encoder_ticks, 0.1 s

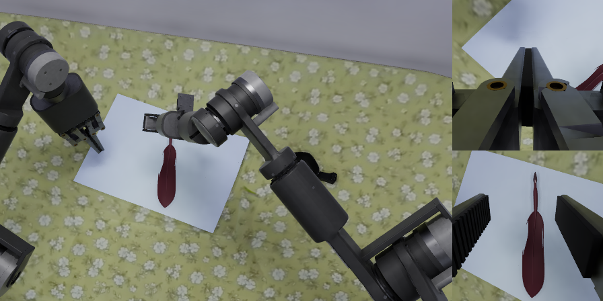R joints -34 107 43 -62 24 82 46, 569 128 115, 38 31 -87, 16 -95 -26, 52. L joints -125 -93 114 -94 -25 122 -77, 524 267 76, -1 -17 -98, 66 -74 12, 0. Camera 69 -65 1197, 40 7 -91, 18 -98 0
1659,3265,2539,1344,2325,2983,2572,52,628,991,3342,976,1767,3433,1169,0

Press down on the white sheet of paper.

done
